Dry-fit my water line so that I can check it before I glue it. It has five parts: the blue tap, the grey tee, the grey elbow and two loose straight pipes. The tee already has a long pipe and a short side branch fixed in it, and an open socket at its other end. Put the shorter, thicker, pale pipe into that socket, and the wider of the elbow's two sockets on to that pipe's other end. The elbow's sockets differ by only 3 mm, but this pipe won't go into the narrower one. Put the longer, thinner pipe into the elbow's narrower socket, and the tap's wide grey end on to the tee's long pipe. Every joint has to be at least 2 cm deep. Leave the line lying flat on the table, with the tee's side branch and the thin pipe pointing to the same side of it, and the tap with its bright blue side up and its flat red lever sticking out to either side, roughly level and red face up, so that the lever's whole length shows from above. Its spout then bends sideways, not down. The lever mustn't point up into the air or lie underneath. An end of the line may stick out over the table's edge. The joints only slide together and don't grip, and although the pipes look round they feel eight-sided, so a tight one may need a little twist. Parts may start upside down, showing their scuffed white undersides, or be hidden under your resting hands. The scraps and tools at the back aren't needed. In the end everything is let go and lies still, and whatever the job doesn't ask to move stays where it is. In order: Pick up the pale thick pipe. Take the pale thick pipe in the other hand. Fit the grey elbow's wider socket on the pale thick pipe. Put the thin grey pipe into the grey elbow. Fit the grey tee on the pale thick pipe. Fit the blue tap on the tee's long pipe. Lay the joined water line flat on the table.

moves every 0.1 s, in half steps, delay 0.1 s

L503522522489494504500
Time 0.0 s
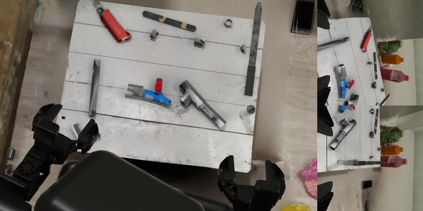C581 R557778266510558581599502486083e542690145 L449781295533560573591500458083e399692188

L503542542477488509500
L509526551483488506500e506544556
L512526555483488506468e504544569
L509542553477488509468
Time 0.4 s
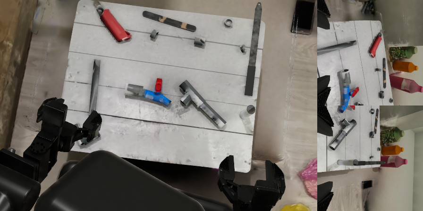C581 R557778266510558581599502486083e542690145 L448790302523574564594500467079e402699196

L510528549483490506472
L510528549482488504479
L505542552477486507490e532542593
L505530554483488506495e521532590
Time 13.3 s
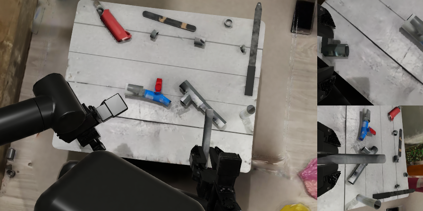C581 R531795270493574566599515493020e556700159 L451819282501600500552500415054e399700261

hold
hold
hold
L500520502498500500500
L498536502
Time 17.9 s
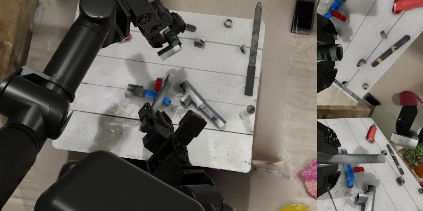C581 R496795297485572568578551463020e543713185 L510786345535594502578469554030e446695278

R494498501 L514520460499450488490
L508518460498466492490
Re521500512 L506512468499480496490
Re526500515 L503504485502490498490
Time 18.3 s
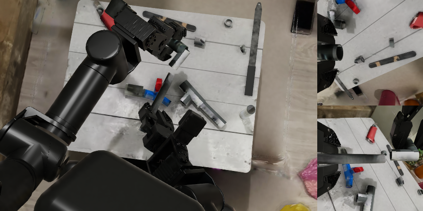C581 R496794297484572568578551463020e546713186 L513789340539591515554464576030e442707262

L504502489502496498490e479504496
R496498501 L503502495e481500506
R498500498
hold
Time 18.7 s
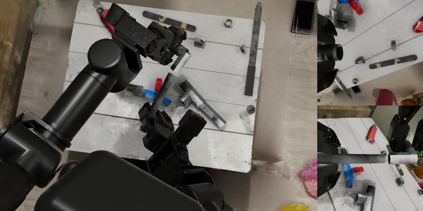C581 R496794297484572568578551464020e548713188 L513789338539590517552463577030e440708260

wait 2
L497502495498500500490
L494504489
L493504487496502501490
L493506487e476496513
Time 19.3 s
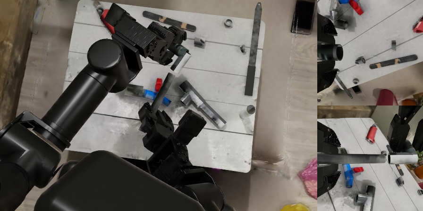C581 R496794297484572568578551464020e548713188 L513789337539591515553464577030e438708260

L494504489e470496514
L492504491
L499504496
L498508500
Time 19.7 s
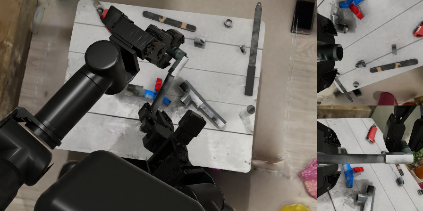C581 R496794297484572568578551464020e548713188 L512790336539591515553465577030e435707262

L496510503e486492519
L497506505e483490524
L494506499
L492506493
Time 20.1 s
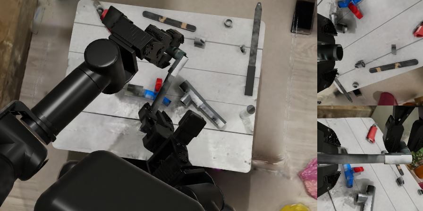C581 R496795297484572568578551464020e548713188 L511791336540591514553465577030e433707264

L488510492493496504490
L486514491487492507490
L491510496487492507490e502490520
L491508496485490507490e506486527
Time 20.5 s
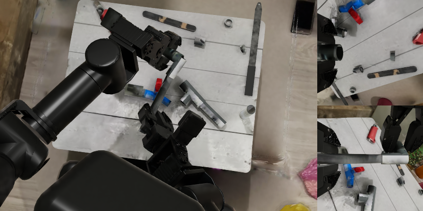C581 R495795297484572567578551464020e548713188 L510793335537592510551471581030e434706265

L489508496484490510490
L493508495484490510490
L492506493480488510490
L492506491478484511490
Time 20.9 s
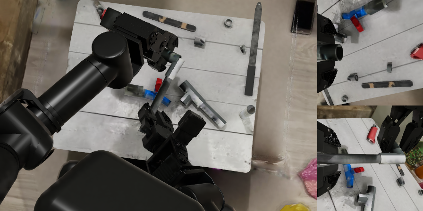C581 R495795297484572568578551464020e548713188 L507795333530595501546484587030e437703269

L497502496483488508490
L501496494492496502490e497488517
L498494492e477498509
L498498490
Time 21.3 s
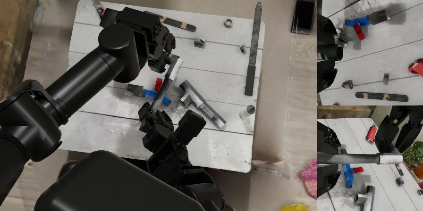C581 R496794298484572568578551464020e548713188 L506796332526596494540495591030e441701273

L500498490
L497500486
L495502487
L495502485e480500502
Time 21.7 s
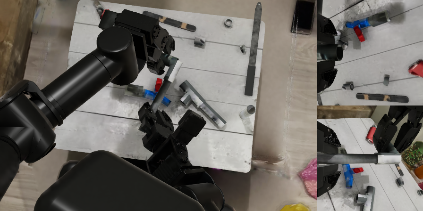C581 R495794297484572568578551464020e548713188 L506795330526596494541494591030e438702272

L493502485e476500503
L494500489
L498500490
L495502487
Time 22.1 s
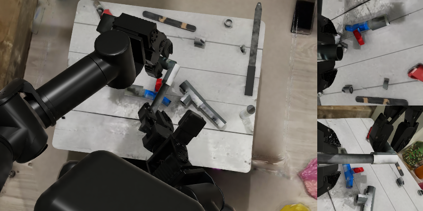C581 R495794297484572568578551464020e548713188 L504796328526596494541494591030e434702272

L495502487
L496502491
L499500496e493498506
L501500496e493496506
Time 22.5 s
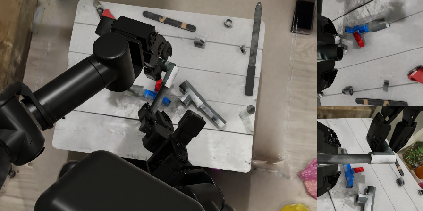C581 R495795297484572568578551464020e548713188 L503796327526596494540494591030e433702271

hold
hold
hold
hold
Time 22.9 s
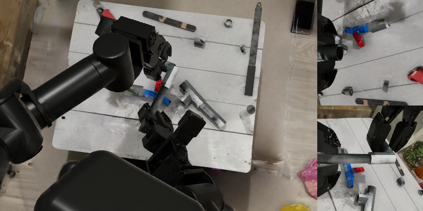C581 R495795297484572568578551464020e548713188 L503796327526596494541494591030e432702272

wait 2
R500500502500500500518
R500500502500500500518
R500500502500500500515
R498500498500498500507
hold
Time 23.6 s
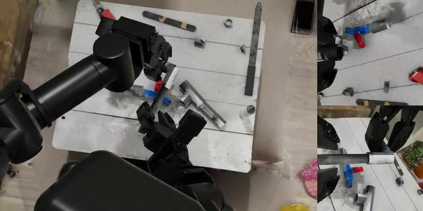C581 R496794298485572568578551464036e548713188 L504796326526596494541495591030e432702272

hold
R496500499
R496500499
R503488487
R511478475500500498500
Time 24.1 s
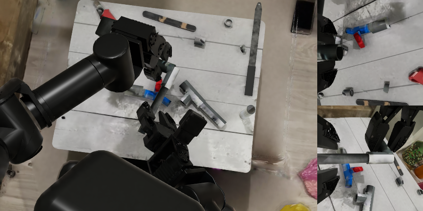C581 R497794297484572568578551464037e551712186 L504796326526596494541495591030e432702272

R549474459499498488500 L500500500500502502490
R580472453500494482500 L502500498502504502490
R609494463499494476511 L506500491506516507490
R618510479500494471511 L511498485509528512490e508486519
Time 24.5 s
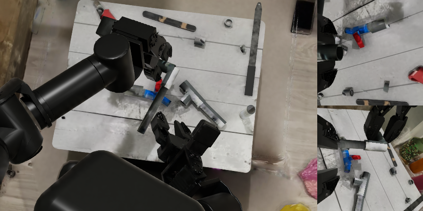C581 R512790289492574567585540466039e560709181 L504796326524597495545494589030e433702273

R625524490500494469508 L515496485512536516490e513484524
R625534494499494467500 L516494487514540518490
R625542502499494467500 L517496484516540517490
R624548505498494470500 L521496481516540517490
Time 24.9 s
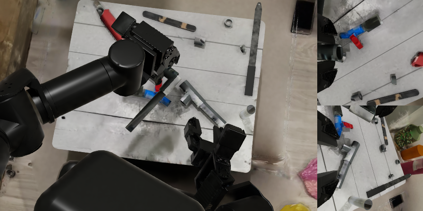C581 R538797288506574567594519470047e570705181 L507796322511599499568493573030e435700275

R623552511500494471500 L518496480518544517490
R622554515500494471500 L521494481519546514490
R584540509500498480500 L522496479523548513490
R548524504499500488500e492506510 L522496479527550511490
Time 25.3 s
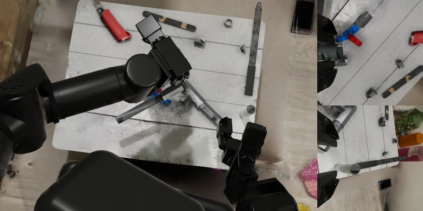C581 R561806290518572568596501474047e574704185 L510795319502599512588493546030e437699276

R515512501 L523496475526550509490
R504506499 L518496478526550509490
R499504496 L518496480528548506490
R497502496 L518496480527548502490
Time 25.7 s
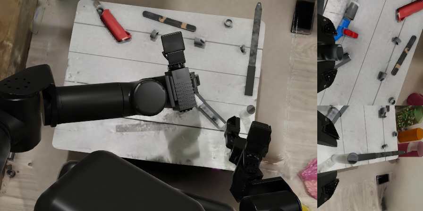C581 R563807291519571568597499474047e573705186 L515794314504595531599492510030e435698277

R498502498 L513498483519536502490
L506500491513522501490
L504498499508512500490
L500500500504506501490
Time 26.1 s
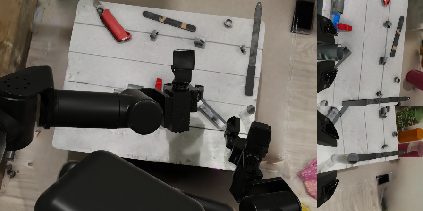C581 R563807291519571568597499474047e573705186 L518794311511592539599493491030e433698277

hold
hold
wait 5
R505514513
R507524523
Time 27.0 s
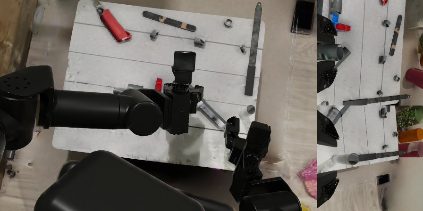C581 R563809291518572567597500474047e572706187 L518794311511591540599493489030e433698278

R509518523502500500500
R508516519
R507516515
R505512515
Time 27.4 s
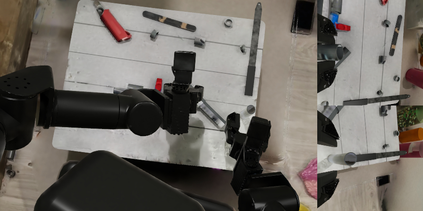C581 R564812295518571568597500474047e570707191 L518794311511591540599493489030e433698278

R506508511
R504508509
R502508510
R502508512
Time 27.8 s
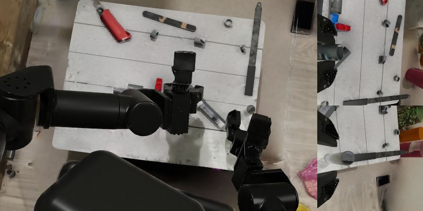C581 R565815297518571568597500474047e568708194 L518794311511591540599493489030e433698278

R504508511
R504506509
R501502506502500500460
R500500502502500500460
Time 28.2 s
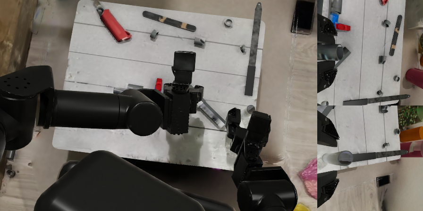C581 R565816299518571568597500474039e567709196 L518794311511591540599493489030e433698278

R500500500500500500461
R500500500500500500476
R500500500500500500476
R500500500500500500476
